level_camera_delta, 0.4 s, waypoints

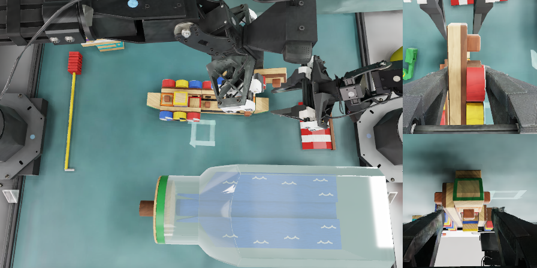R 180 595 203, -71 70 3, -4 1 -100, 43. L 99 438 190, 56 83 -1, -6 3 -100, 29. Camera 667, 1 98 21, 100 -1 0

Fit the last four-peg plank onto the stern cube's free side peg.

R502502501500500499501 L490641457498497533471
